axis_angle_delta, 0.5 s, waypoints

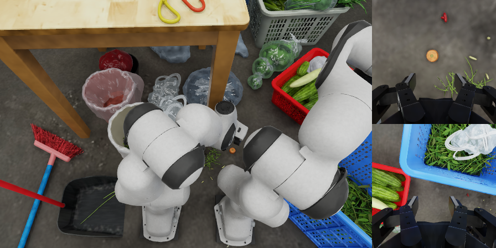R 334 -498 464, 0 0 -100, -83 56 0, 49. L 298 -136 113, 2 -18 -98, -89 44 -10, 62. Camera -174 43 1146, 48 3 -88, 5 -100 0

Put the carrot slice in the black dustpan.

left position: 0.0 -3.6 -6.8; rotation: -0.25 0.96 -0.08 1.8; gripper: 6.2
